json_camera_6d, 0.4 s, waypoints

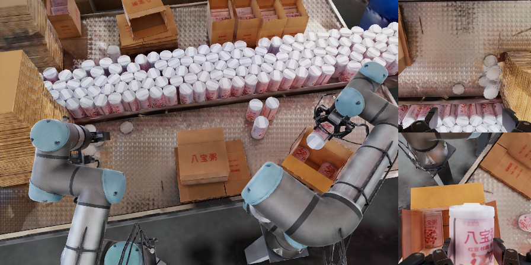R 478 0 1088, -14 58 80, -70 -63 33, 59. L -365 23 955, -7 6 100, -99 12 -7, 87. Camera 1254, 0 -48 -88
{"right": {"position": [0.478, 0.000, 1.088], "rotation": [-0.696, 0.516, -0.499, -0.704, -0.626, 0.334], "gripper": 0.059}, "left": {"position": [-0.365, 0.023, 0.955], "rotation": [0.123, 0.991, -0.049, -0.990, 0.120, -0.075], "gripper": 0.087}}

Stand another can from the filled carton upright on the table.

{"right": {"position": [0.431, -0.083, 1.125], "rotation": [-0.652, -0.001, -0.758, -0.442, -0.812, 0.381], "gripper": 0.021}, "left": {"position": [-0.365, 0.023, 0.955], "rotation": [0.123, 0.991, -0.049, -0.990, 0.120, -0.075], "gripper": 0.087}}
